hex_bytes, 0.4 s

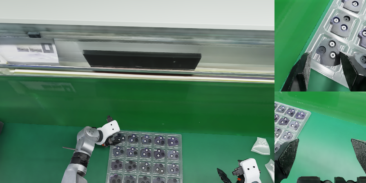R 317 857 188, -32 60 74, 94 8 34, 82. L -88 988 343, 60 77 24, 39 -1 -92, 43. Camera 1013, 0 87 50, 100 1 0

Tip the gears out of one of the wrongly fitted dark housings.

80080080080080080000080D8018058008008007B4
